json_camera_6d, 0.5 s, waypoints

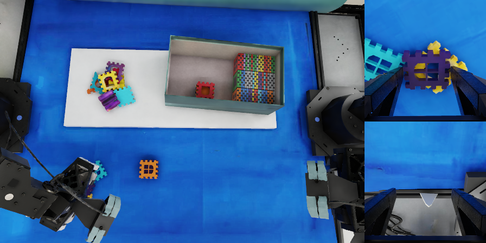R 324 141 531, -4 19 98, 2 -98 19, 58. L -250 170 602, -6 20 98, -44 87 -20, 48. Camera 655, 6 -19 -98
{"right": {"position": [0.324, 0.141, 0.531], "rotation": [-0.999, -0.027, -0.034, 0.020, -0.981, 0.193], "gripper": 0.058}, "left": {"position": [-0.250, 0.170, 0.602], "rotation": [0.895, 0.445, -0.037, -0.443, 0.873, -0.203], "gripper": 0.048}}

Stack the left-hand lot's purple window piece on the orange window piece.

{"right": {"position": [0.324, 0.141, 0.531], "rotation": [-0.999, -0.026, -0.035, 0.019, -0.981, 0.193], "gripper": 0.058}, "left": {"position": [-0.250, 0.165, 0.583], "rotation": [0.896, 0.443, -0.035, -0.441, 0.876, -0.197], "gripper": 0.036}}
